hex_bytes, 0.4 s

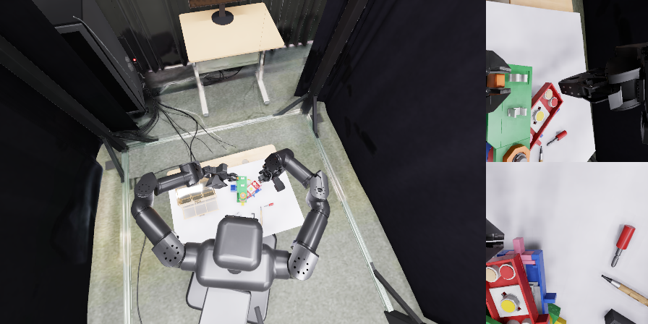R 137 1193 363, -26 96 -10, -81 -27 -51, 0. L -22 1165 372, 84 54 1, 1 0 -100, 16. Camera 1294, 2 92 38, 100 -2 0

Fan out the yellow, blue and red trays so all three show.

8048507AD8368286489C08007FC800800800800FFF
